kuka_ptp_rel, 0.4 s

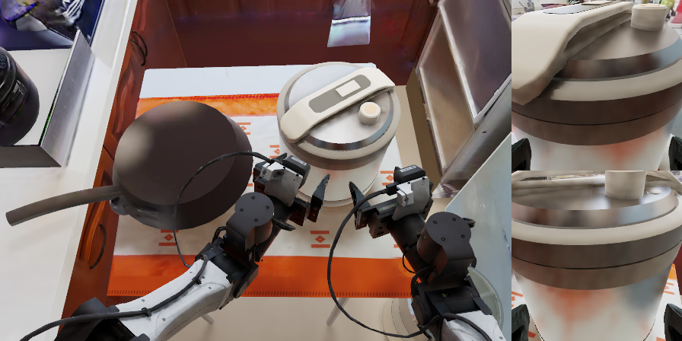R joints 9 56 19 27 -11 -1, 332 -147 206, 93 34 -17, 34 -94 -1, 88. L joints -36 82 34 39 -5 -1, 354 -16 214, 84 -52 -15, -52 -85 0, 87. Camera -1 19 852, 49 7 -87, 2 -100 -7

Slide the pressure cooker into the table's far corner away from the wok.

R: PTP_REL {A1 -0.01, A2 -0.17, A3 0.15, A4 -0.01, A5 0.01, A6 -0.15}
R: GRIP(88.2)
L: GRIP(87.9)
